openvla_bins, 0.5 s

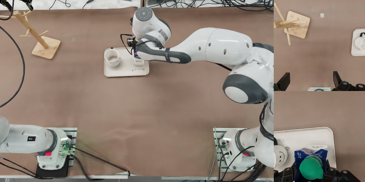R 11 -260 1022, -6 15 99, 100 6 5, 53. L -520 -367 766, 2 45 89, 100 -5 0, 85. Camera 1052, -1 -32 -95

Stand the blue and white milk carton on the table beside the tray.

128 123 110 127 128 128 39 145 133 136 130 129 131 148
